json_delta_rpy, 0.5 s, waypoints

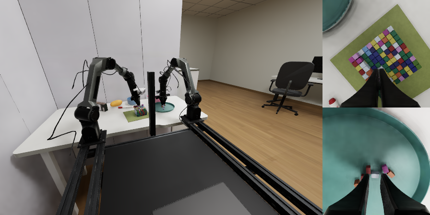R 371 -246 31, -3 -1 -100, 34 -94 0, 16. L 295 0 90, -10 -23 -97, -87 50 -2, 0. Camera -613 165 442, 85 -34 -39, -37 -93 0

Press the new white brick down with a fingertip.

{"right": {"position": {"x": -0.2, "y": 0.0, "z": -0.1}, "rotation": {"roll": 0.2, "pitch": -0.5, "yaw": 0.0}}, "left": {"position": {"x": -0.1, "y": 0.1, "z": -6.1}, "rotation": {"roll": 0.0, "pitch": 0.3, "yaw": 0.8}}}
